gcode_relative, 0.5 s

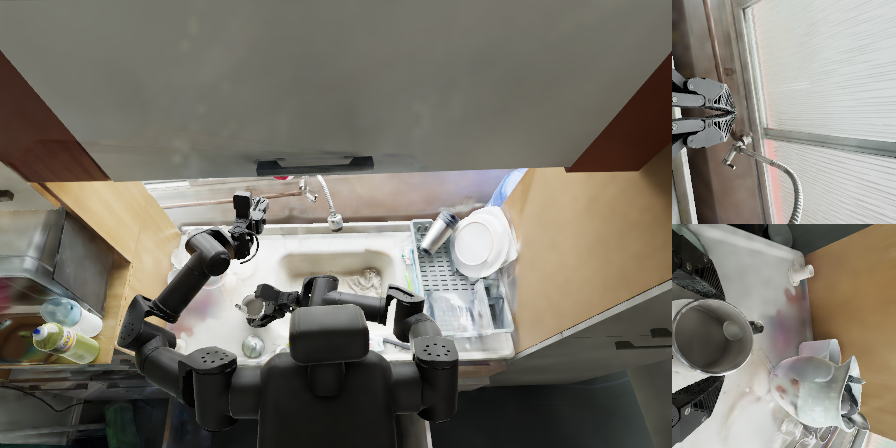R 334 268 188, 17 76 -62, 98 -21 1, 86. L 628 207 421, 88 -13 -47, -14 -99 1, 0. Camera -101 -3 1561, 48 -3 -88, -3 -100 1

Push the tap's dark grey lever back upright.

T1 G91 G1 X0.5 Y0.3 Z0.7 A0.0 B0.0 C0.0 S49.3
